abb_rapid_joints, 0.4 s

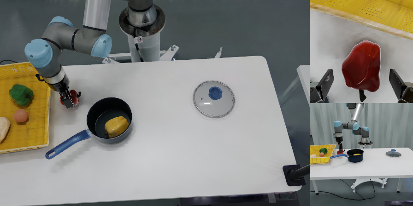R joints 101 -110 -110 -49 90 51, 560 -27 54, 0 0 -100, -64 -77 0, 88. Camera 829 523 992, -39 -22 -90, -46 89 -2
MoveAbsJ [101.1,-109.6,-110.4,-49.4,89.5,51.5], vmax, fine, tool0;
g_MoveTo 88.0;

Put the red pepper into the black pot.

MoveAbsJ [101.2,-112.4,-111.6,-45.6,89.5,51.5], vmax, fine, tool0;
g_MoveTo 83.5;
